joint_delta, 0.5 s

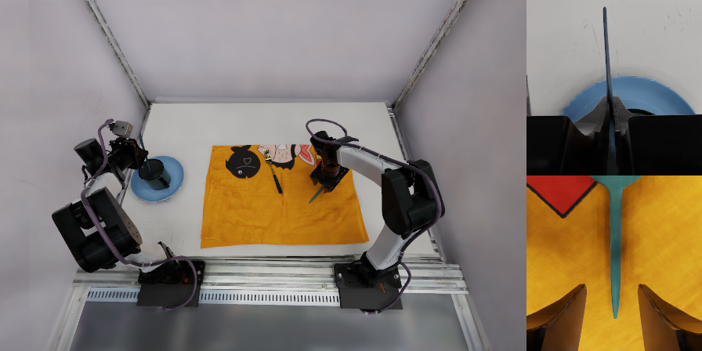R joints 23 102 67 -49 13 64, 303 -190 45, 19 -17 -97, -67 -75 0, 41. L joints 35 84 44 11 42 19, 375 440 144, 90 -19 -39, -19 -98 2, 4. Camera -111 15 850, 49 1 -87, 2 -100 0

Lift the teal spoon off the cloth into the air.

R498527467539471505499 L510514450564512510496
